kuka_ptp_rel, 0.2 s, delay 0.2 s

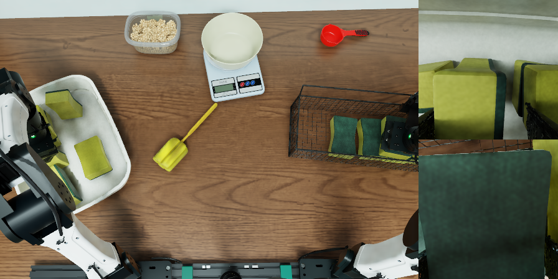R joints -29 98 58 -33 -5 -17, 313 -417 68, 31 -8 -95, -23 -97 0, 72. L joints 30 112 85 -61 -14 -87, 298 473 98, -11 24 -97, 88 47 2, 54. Camera 17 26 915, 34 3 -94, -1 -100 -4

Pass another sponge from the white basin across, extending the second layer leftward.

R: PTP_REL {A1 0.09, A2 0.02, A3 -0.17, A4 0.23, A5 0.05, A6 0.09}
R: GRIP(72.0)
L: PTP_REL {A1 -0.03, A2 0.04, A3 -0.02, A4 -0.27, A5 0.01, A6 0.14}
L: GRIP(43.0)
